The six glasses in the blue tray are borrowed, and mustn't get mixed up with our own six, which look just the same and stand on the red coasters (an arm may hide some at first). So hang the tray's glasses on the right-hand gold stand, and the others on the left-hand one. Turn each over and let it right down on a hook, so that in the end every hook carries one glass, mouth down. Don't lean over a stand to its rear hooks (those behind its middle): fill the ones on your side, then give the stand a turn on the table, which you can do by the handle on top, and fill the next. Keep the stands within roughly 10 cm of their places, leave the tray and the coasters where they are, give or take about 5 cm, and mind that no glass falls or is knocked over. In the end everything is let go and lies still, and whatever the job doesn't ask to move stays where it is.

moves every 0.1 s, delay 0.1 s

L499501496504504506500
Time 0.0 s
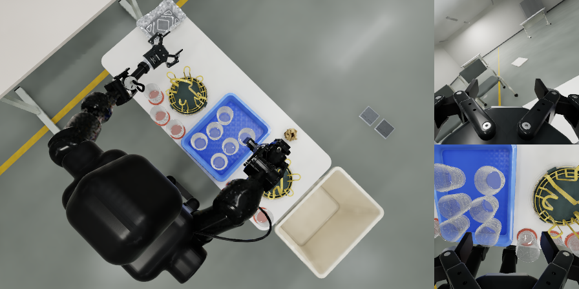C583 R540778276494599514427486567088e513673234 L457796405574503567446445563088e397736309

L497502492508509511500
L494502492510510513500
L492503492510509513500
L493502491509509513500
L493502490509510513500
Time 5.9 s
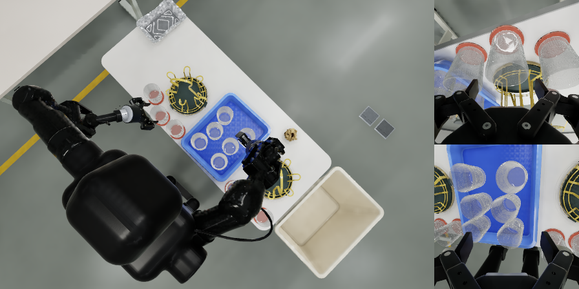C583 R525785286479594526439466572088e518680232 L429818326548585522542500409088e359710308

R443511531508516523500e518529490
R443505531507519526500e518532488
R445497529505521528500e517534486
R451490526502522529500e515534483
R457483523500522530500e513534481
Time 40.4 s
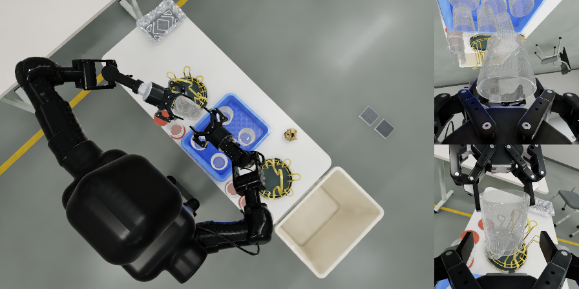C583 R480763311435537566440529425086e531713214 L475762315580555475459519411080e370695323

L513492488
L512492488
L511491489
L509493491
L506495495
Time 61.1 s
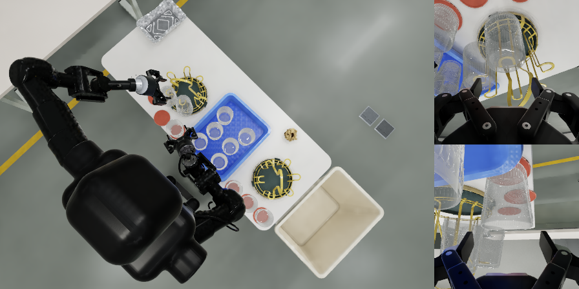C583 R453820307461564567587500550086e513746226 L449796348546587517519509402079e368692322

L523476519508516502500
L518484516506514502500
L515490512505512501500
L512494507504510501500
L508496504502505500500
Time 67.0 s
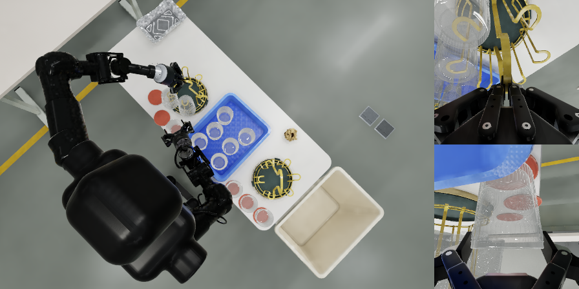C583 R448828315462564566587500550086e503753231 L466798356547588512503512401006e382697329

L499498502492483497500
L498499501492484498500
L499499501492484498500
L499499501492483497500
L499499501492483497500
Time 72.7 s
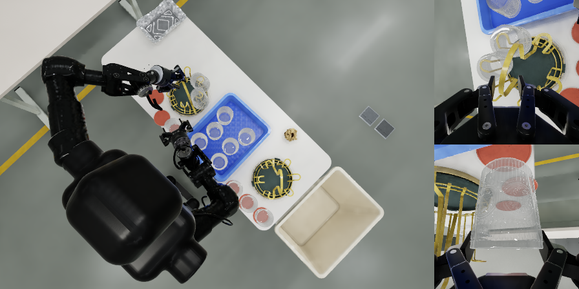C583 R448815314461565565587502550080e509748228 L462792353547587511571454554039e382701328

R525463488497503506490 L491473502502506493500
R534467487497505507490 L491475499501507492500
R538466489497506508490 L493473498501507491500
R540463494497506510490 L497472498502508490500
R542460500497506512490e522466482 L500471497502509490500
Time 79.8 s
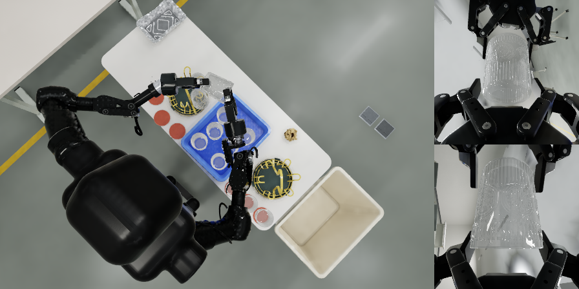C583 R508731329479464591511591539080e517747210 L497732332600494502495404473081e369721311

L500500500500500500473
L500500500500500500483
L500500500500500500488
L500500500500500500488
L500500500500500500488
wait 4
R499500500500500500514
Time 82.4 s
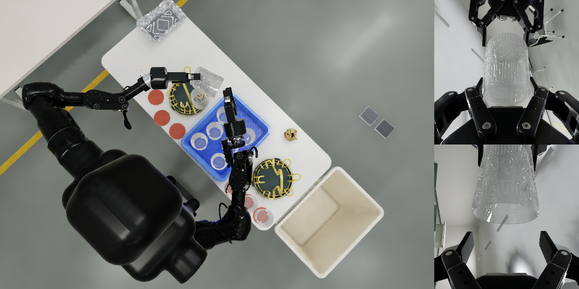C583 R508730329479463591511591540086e517747210 L487731337600501499501406466068e362710312

L486521498512505515490
L487523497513504515490
L487526495513505515490
L487526494512505514490
L487527494512505514490
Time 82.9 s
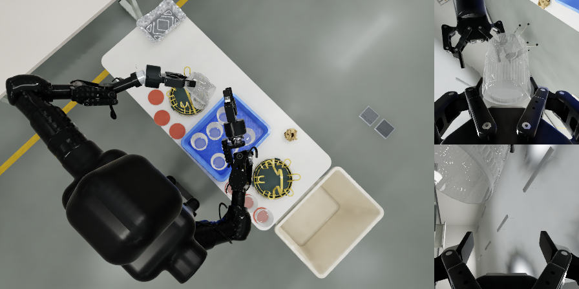C583 R508730329479463591511591540086e517747210 L481742334597525494518417447068e359701313

L486527493513505514490
L486527492513505514490
L486526491512506513490
L485525491512506513490
L485524492513505514490
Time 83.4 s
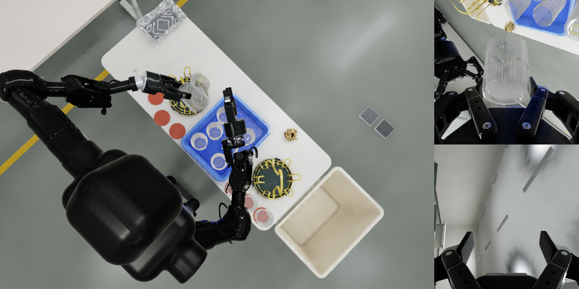C583 R508730329479463591511591540086e517747210 L475756330586550493530438427068e358694314

L485523492513505513490
L485522492512506513490
L486522493512506513490
L487521494513506513490
L489521496513506513490
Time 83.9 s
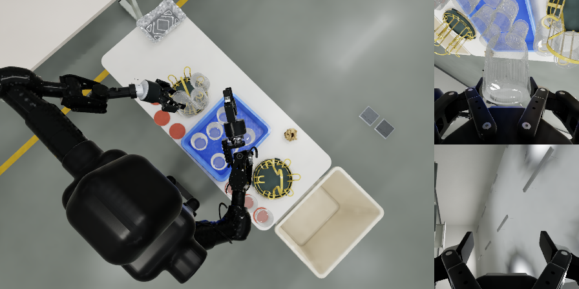C583 R508730329479463591511591540086e517747210 L467768326571571499533465412068e359690314

L490520498512506513490
L496511499507503507490
L499509500506503505490
L497513502508503508490
L498513502507503508490
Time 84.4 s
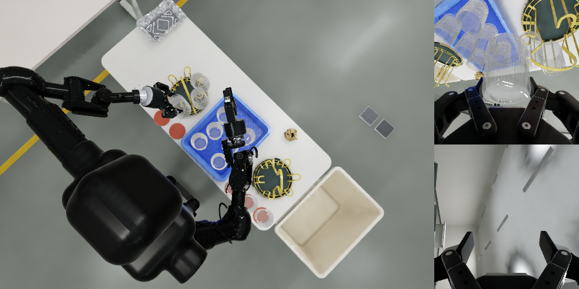C583 R508730329479463591511591540086e517747210 L463777325556582507530487405068e359692315

L502505500504502503490
L502504502503501501490
L501506503502501502490
L500507504502501503490
L501506505503501502490
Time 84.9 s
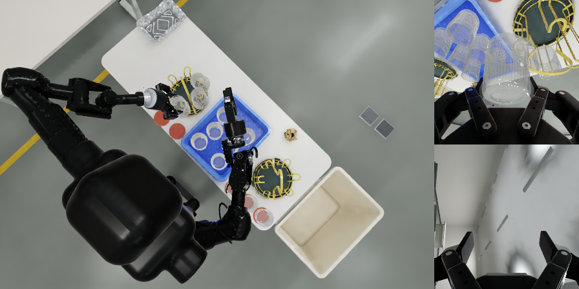C583 R508730329479463591511591540086e517747210 L462781326551585511527496404068e361695316

L501506504503501502490
L500507504502501502490
L501504503
hold
hold
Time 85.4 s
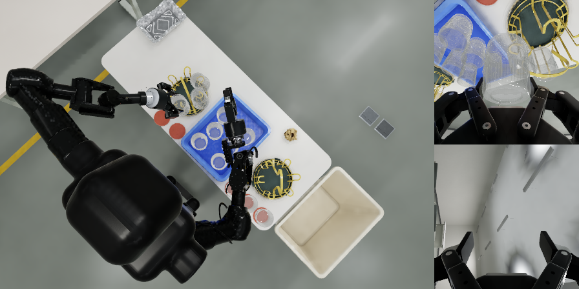C583 R508730329479463591511591540086e517747210 L463784328548587513526500403068e362698316

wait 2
R499501500499500499500e500500499
R498502499e500500498
R497504499499500497500e501499498
R496508499498500494500e501499498
R495510499497500493500e501499498
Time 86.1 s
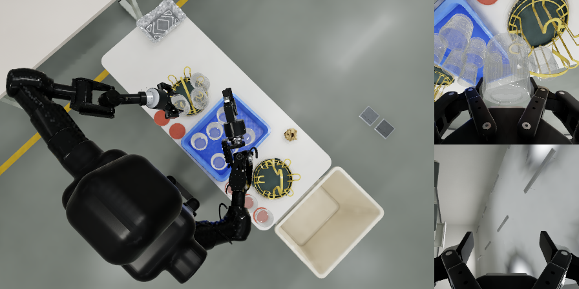C583 R508731328478465591514591539086e517747209 L463784328549587513526500403068e362698316

R494512499497500492500e501499497
R493515498497500490500e502498497
R493518498496499488500e502498496
R493519497495499487500e502498496
R493521497495500486500e502498495
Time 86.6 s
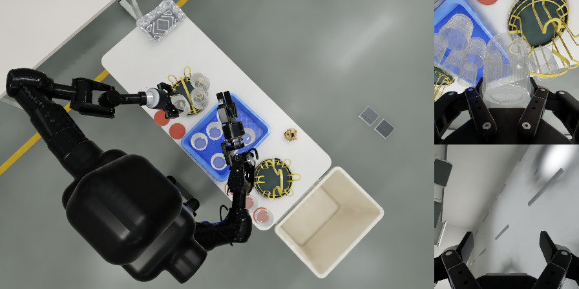C583 R504738328472474592531589534086e518747208 L463784328548587513526500403068e362698316

R493523496496500485500e502498494
R494526495495499484500e502497494
R495527493494499482500e503497493
R496529492494500481500e503497492
R497530492495499480500e503497493
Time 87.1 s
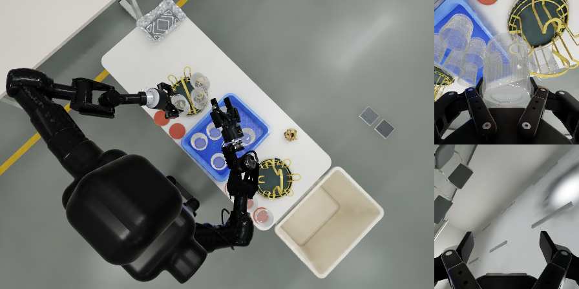C583 R501751325466492594556578527086e519745205 L463784328548587513526500403068e362698316

R499532491495499479500e503496493
R502532489495499479500e503496492
R503532488494498478500e503496492
R506532487494498477500e503495492
R507532486495498476500e503495491
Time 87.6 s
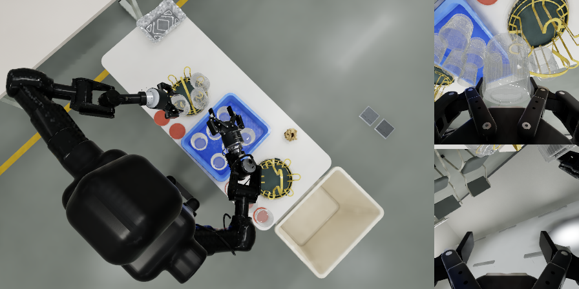C583 R502767320465514592582551524086e520743201 L463784328548587513526500403068e362698316

R509532484496497475500e503495491
R510530483496496475500e502495491
R513529483496497475500e502495490
R514527482496496474500e502494490
R515526481496495474500e503494490
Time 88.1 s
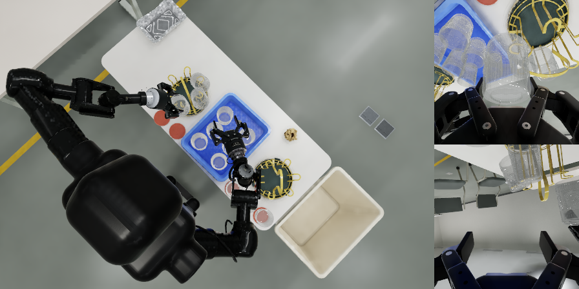C583 R507783312471536589596510527086e522741197 L463784328549587513526500403068e362698316

R516523481497494474500e502493491
R516521481497493474500e502493490
R517519481497493474500e502493490
R516516481498492474500e502493490
R515514481498491474500e501493490
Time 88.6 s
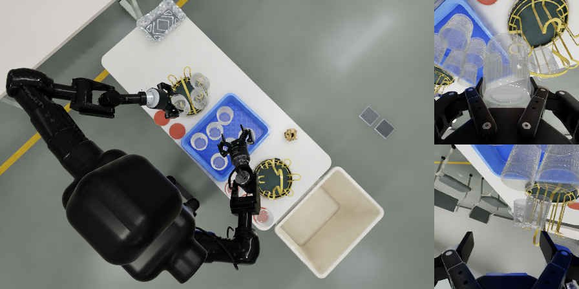C583 R516794303483552583585465539086e523737192 L463784328549587513526500403068e362698316

R515513481498490474500e501493490
R513511481498489474500e501492490
R512510481498488475500e501492490
R510508482498487476500e501492490
R509507482498487477500e501492490
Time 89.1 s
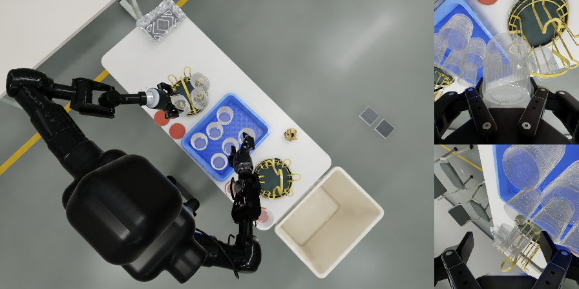C583 R524800293494561579549433555086e524734187 L463784328549587513526500403068e362698316

R506506482499486477500e501492490
R504505482498485478500e500492490
R502506482497484479500e500492491
R501505482498484479500e500491491
R499506481498484480500e500491491
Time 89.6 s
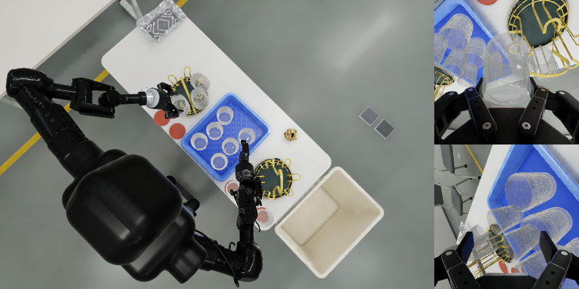C583 R528803284499565576500424565086e524730183 L463784328549587513526500403068e362698316

R497506481497483481500e500492491
R496506481496483482500e499492492
R495506480496483483500e499492492
R493507480496482484500e499491492
R493507479496482485500e499492493
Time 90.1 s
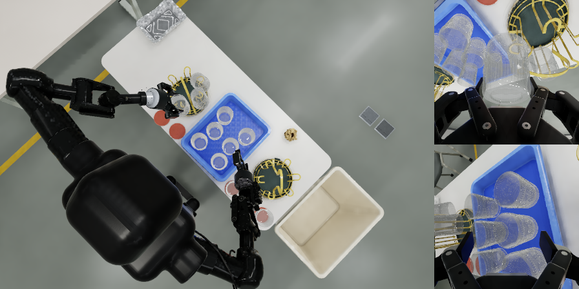C583 R527806275499569572454436561086e524725179 L463784328549587513526500403068e362698316

R493507479496483486500e499492493
R493508478495484487500e499492493
R492508478495483487500e499492494
R493508478495483488500e499492494
R493509477495484489500e499493494
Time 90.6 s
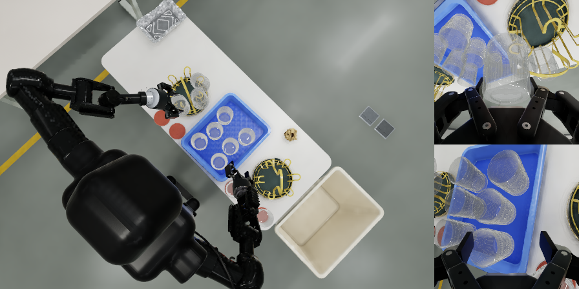C583 R524810264497575566422457545086e523721175 L463784328549587513526500403068e362698316

R494508478495485489500e498493494
R494508478495485490500e498493494
R494507478495486491500e499493495
R495507477494487492500e499493495
R495507479495487493500e498494495
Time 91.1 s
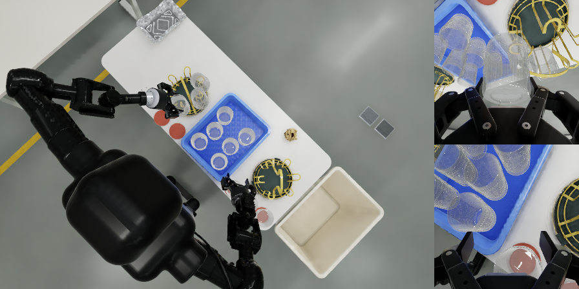C583 R523814253496582557405478524086e523718173 L463784328549587513526500403068e362698316

R496506481495488493500e498495496
R496506480495489494500e499495496
R497505482496490494500e499495497
R497505483496491495500e499495497
R497504486496491496500e499496497
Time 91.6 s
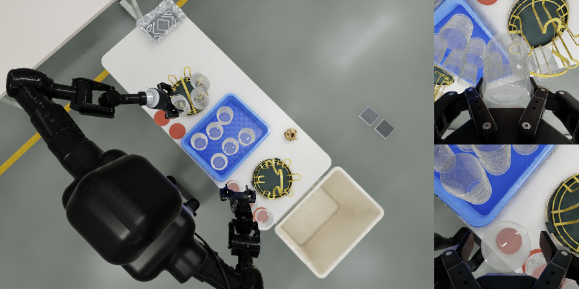C583 R522817244496587550400492505086e522715171 L463784328549587513526500403068e362698316

R498503487496492496500e499497498
R498502488497494497500e499497498
R498502490498495498500e499497498
R498503491498496498500e499498499
R498502494498497499500e500499499
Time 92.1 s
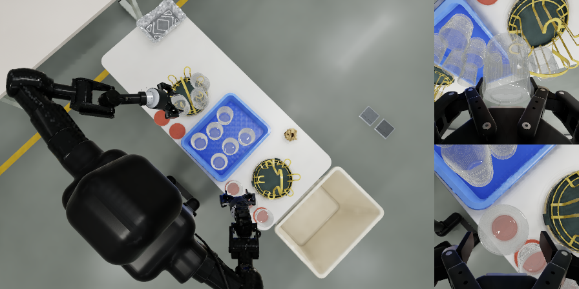C583 R522818238497589545400499494086e522714170 L463784328549587513526500403068e362698316

R498501496e500499499
R498500498e500499499
hold
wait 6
R499502501 L500505502
R499504502 L500509505
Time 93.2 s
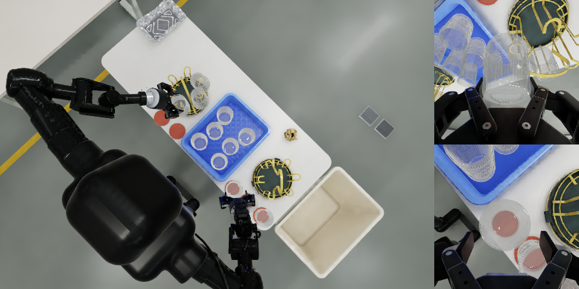C583 R521818237496590543400500492086e521714170 L463784328549586513526500403068e362698316

R499505503 L501511506
R499506503 L502510506
R499506503 L502510506
R498506503 L502511506
R499506503 L502511505
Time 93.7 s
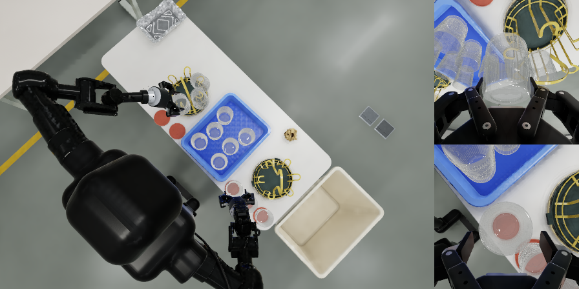C583 R521821238496590543400500492086e522716171 L463790332548587513526500403068e363702316

R499506502 L502511503
R499506502 L502511502
R499507502 L502512500
R499507503 L502512499
R499506503 L502512499
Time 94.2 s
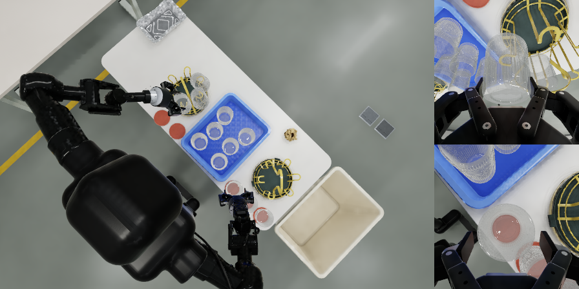C583 R521823239496590543400500492086e522718172 L464796333548587513526500403068e365706316

R499505503 L503512500
R500506502 L503512500
R500504501 L502507499
R499503502 L501506499
R499504502 L501508499
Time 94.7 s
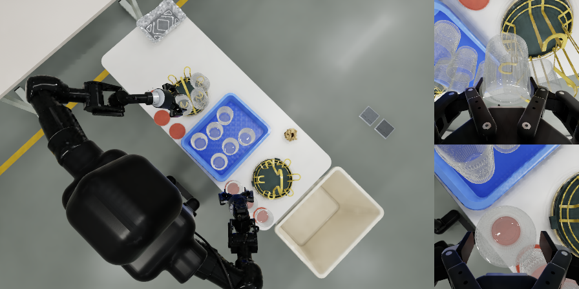C583 R521825240496590543400500492086e522720173 L464801333548586513526500403068e367710316

R499504502 L501508499
R500504501 L502507499
R500504502 L501507500
R499504502 L501507499
R498503502 L501505499
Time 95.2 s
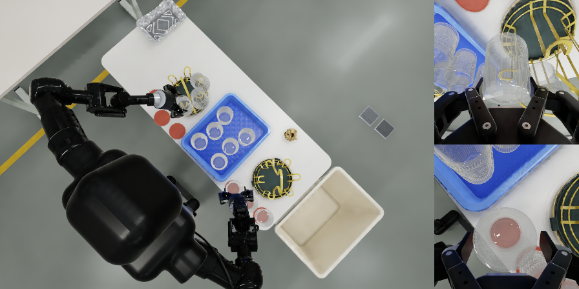C583 R521827241496590543400500492086e522722174 L465805333548587513526500403068e368713315

R499503501 L501504499
R500503501 L500505500
R500503501 L500505499
R499502501 L500504499
R499502501 L501503499
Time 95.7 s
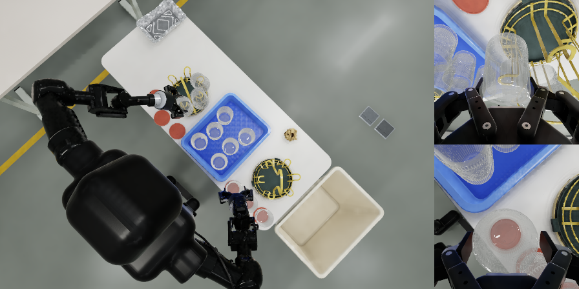C583 R521828242496590543400500492086e523723175 L465807333549586513526500403068e369715315

R499502501 L500503500
R499502501 L500503499
R499502501 L500503499
R499502501 L500503499
R500502501 L500502499
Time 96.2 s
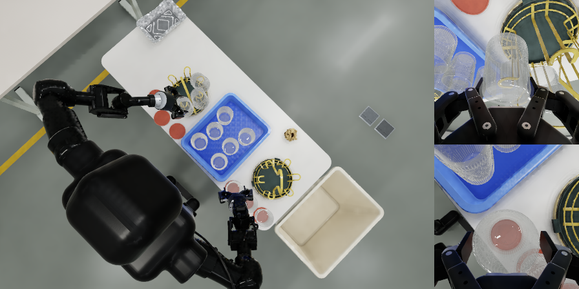C583 R520828242496590543400500492086e523723175 L465809333548586513526500403068e369716315

R500502501 L500502499
L500503499
R499501501 L500503500
R500502501 L500503499
L500502499
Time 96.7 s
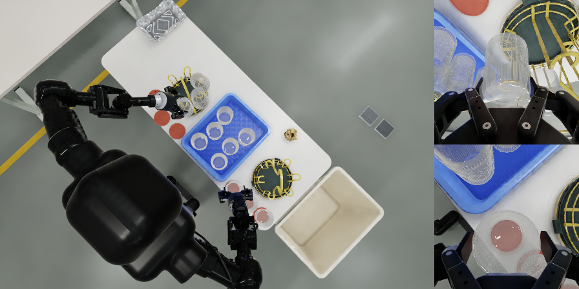C583 R520829242496590543400500492086e523724175 L465810333548587513526500403068e370716315

L500503499
R499501500 L500503500
R499501501 L500502499
R500501500
hold
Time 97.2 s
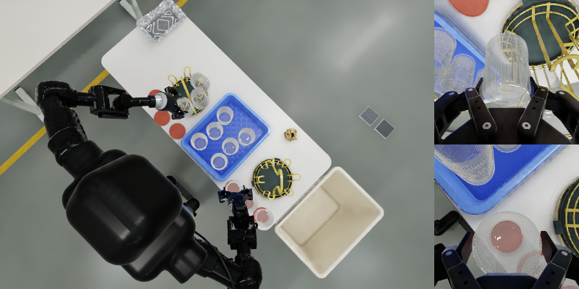C583 R520829242496590543400500492086e523724175 L465811333548587513526500403068e370717314

hold
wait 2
R500500500500500500473 L500500500500500500514
R500500500500500500473 L500500500500500500511
R500500500500500500480 L500500500500500500508
R500500500500500500480
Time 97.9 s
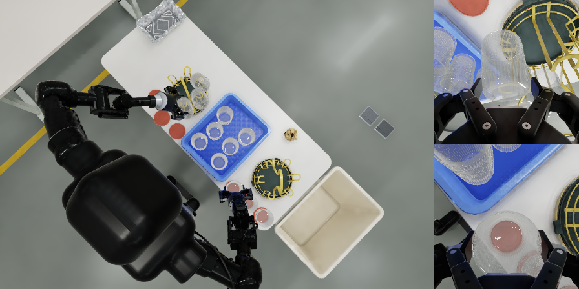C583 R520829242496590543400500492080e523724175 L465811333549586513526500403078e370717314

R500500500500500500480
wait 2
R500489500 L495492499
R500479500 L491484497
R502469503502501501490 L485480499
R503464505503502502490 L483479499499499500500
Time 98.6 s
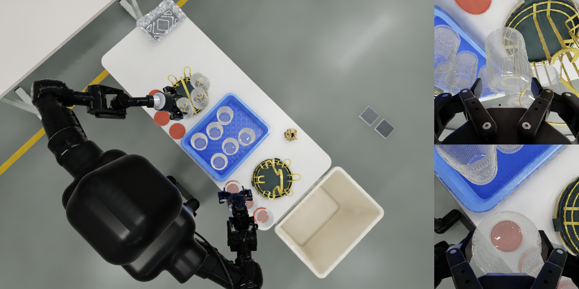C583 R519825242495590543400499492080e523721174 L464806332550586512525499403078e368714315

R501462514505504508490 L492477498493495497500
R498462524507507513490 L502477496487491494500
R498460534509508514490 L509475494487492493500
R496459538509507514490 L512473493489493494500
R495458540509507514490 L513471492489493494500
